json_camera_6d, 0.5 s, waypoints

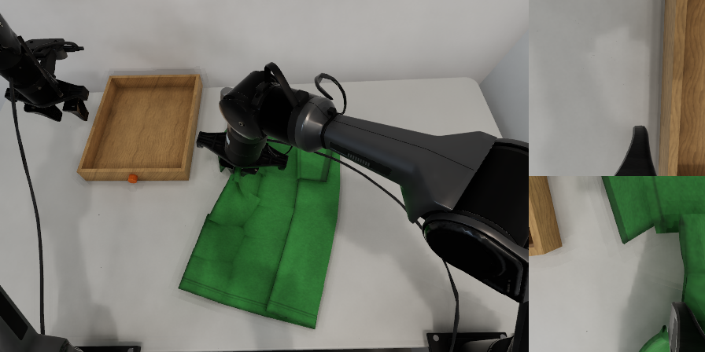R -45 -16 592, -15 35 93, 96 26 6, 12. L -398 -128 678, 4 35 94, 100 -2 -4, 49. Camera 621, -4 -49 -87
{"right": {"position": [-0.045, -0.016, 0.592], "rotation": [0.222, -0.900, 0.374, 0.963, 0.262, 0.058], "gripper": 0.012}, "left": {"position": [-0.398, -0.128, 0.678], "rotation": [-0.003, -0.936, 0.352, 0.999, -0.017, -0.038], "gripper": 0.049}}

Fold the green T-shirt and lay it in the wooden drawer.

{"right": {"position": [0.019, -0.036, 0.538], "rotation": [0.242, -0.904, 0.353, 0.893, 0.350, 0.284], "gripper": 0.000}, "left": {"position": [-0.398, -0.128, 0.678], "rotation": [-0.003, -0.936, 0.352, 0.999, -0.018, -0.038], "gripper": 0.050}}
